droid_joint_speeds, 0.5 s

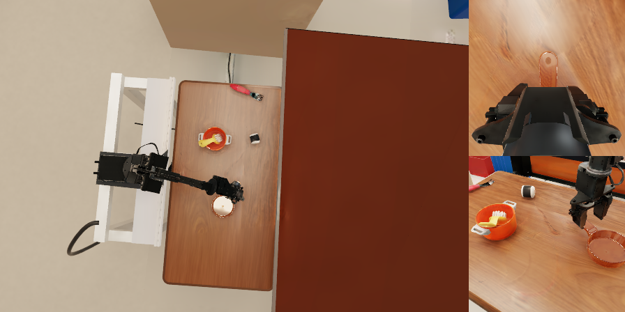R joints -10 20 16 1 57 -71, 324 -58 52, 0 0 -100, 86 -51 0, 46. Camera 328 -37 1300, 0 8 -100, 100 6 0

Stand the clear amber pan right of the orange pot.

[0.02, 0.06, 0.02, 0.00, -0.08, 0.02, 0.17]
